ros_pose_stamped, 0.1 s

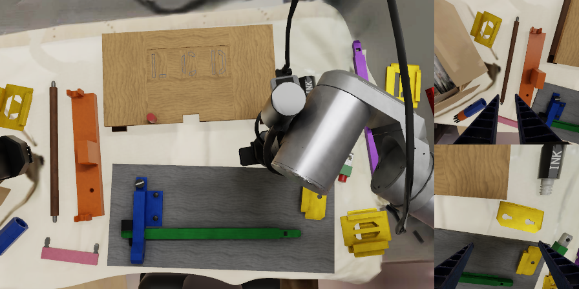R 358 -136 65, 6 -2 -100, 15 -99 3, 103. L 339 300 143, 20 6 -98, 26 -97 0, 26. Camera 304 1 749, 10 -3 -100, 0 -100 3
right_pose: {position: {x: 0.3578, y: -0.1363, z: 0.0646}, orientation: {x: 0.997, y: 0.075, z: 0.031, w: 0.012}}
right_gripper: {position: 0.1027}
left_pose: {position: {x: 0.3393, y: 0.3000, z: 0.1431}, orientation: {x: -0.986, y: -0.128, z: -0.104, w: 0.015}}
left_gripper: {position: 0.0263}

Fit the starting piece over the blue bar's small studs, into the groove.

right_pose: {position: {x: 0.3696, y: -0.1474, z: 0.0658}, orientation: {x: 0.999, y: 0.023, z: 0.034, w: 0.022}}
right_gripper: {position: 0.1034}
left_pose: {position: {x: 0.3393, y: 0.3000, z: 0.1432}, orientation: {x: -0.986, y: -0.128, z: -0.104, w: 0.015}}
left_gripper: {position: 0.0249}
